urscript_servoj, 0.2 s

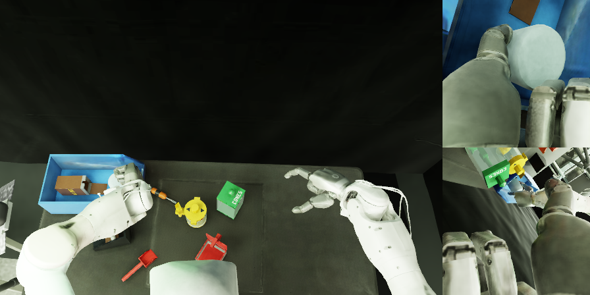R joints 87 -74 4 86 -81 18 25, 474 -270 254, -8 64 -76, -99 -11 1, 93, tips -68 -41 197, -70 -151 196, -28 -80 96, -7 -84 89, 10 -90 78. L joints 89 -33 -29 70 -127 32 -25, 575 324 83, 20 79 -57, 97 -24 0, 67, tips -52 56 198, -52 138 198, -26 77 97, -6 78 93, 13 85 83. Camera 68 -38 1311, 47 0 -88, 1 -100 1
servoj([1.5104, -1.2843, 0.0670, 1.4952, -1.4222, 0.3057, 0.4360]) # right
rq_move(6) # right
set_thumb([-0.068, -0.041, 0.197]) # right
set_index([-0.070, -0.151, 0.196]) # right
set_middle([-0.028, -0.080, 0.096]) # right
set_ring([-0.007, -0.084, 0.089]) # right
set_little([0.010, -0.090, 0.078]) # right
servoj([1.5505, -0.5711, -0.5026, 1.2188, -2.2080, 0.5542, -0.4427]) # left
rq_move(81) # left
set_thumb([-0.052, 0.056, 0.198]) # left
set_index([-0.052, 0.138, 0.198]) # left
set_middle([-0.026, 0.077, 0.097]) # left
set_ring([-0.006, 0.078, 0.093]) # left
set_little([0.013, 0.085, 0.083]) # left

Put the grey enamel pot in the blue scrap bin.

rq_move(0) # right
servoj([1.5348, -0.5611, -0.5005, 1.2005, -2.2111, 0.5458, -0.4451]) # left
rq_move(26) # left
set_thumb([-0.054, 0.052, 0.198]) # left
set_index([-0.053, 0.141, 0.198]) # left
